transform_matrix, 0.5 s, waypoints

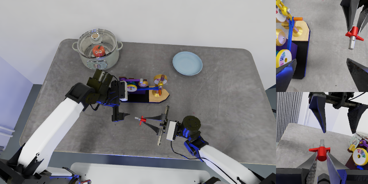R 254 -10 189, 24 96 -12, 94 -20 28, 16. L 315 74 218, 17 -58 -80, -99 -11 -13, 88. Camera 67 23 820, 46 1 -89, 5 -100 1
right matrix: -0.243 0.940 0.241 0.254 0.175 -0.202 0.964 -0.010 0.954 0.276 -0.116 0.189; gripper: 0.016
left matrix: 0.010 -0.985 0.171 0.315 -0.809 -0.108 -0.578 0.074 0.588 -0.132 -0.798 0.218; gripper: 0.088

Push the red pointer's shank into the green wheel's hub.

right matrix: -0.088 0.940 0.329 0.275 0.019 -0.328 0.944 0.004 0.996 0.090 0.011 0.201; gripper: 0.000
left matrix: 0.169 -0.955 0.245 0.360 -0.686 -0.293 -0.666 0.111 0.707 -0.056 -0.705 0.213
